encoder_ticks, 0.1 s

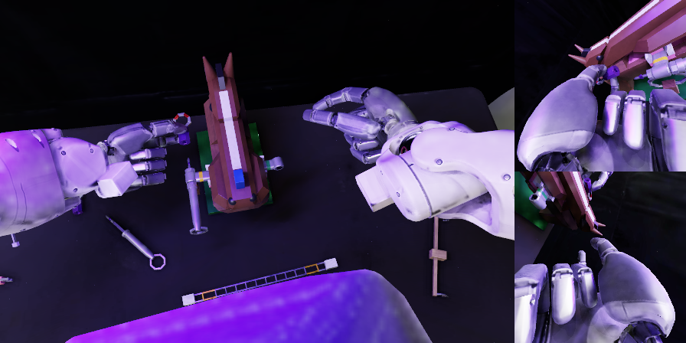R joints 124 -53 -45 115 6 -45 -11, 507 -119 262, 39 81 -43, -57 58 58, 25, tips -48 -75 194, -45 -112 199, -27 -77 97, -7 -80 92, 12 -87 82. L joints 121 -13 -82 80 82 24 -6, 545 86 187, 25 -97 0, 4 1 -100, 15, tips -44 79 187, -43 109 193, -27 81 96, -7 82 90, 12 88 79. Camera 173 13 798, 42 -6 -91, -13 -99 0
3463,1446,1539,3361,2121,1541,1920,25,-48,-75,194,-45,-112,199,-27,-77,97,-7,-80,92,12,-87,82,3422,1898,1113,2959,2978,2326,1975,15,-44,79,187,-43,109,193,-27,81,96,-7,82,90,12,88,79

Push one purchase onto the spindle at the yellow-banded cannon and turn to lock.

3463,1446,1539,3361,2121,1541,1920,25,-48,-75,194,-46,-112,199,-27,-77,97,-7,-80,92,12,-87,82,3409,1900,1113,2950,2977,2328,1981,0,-44,79,187,-43,109,193,-27,81,96,-7,82,90,12,88,79
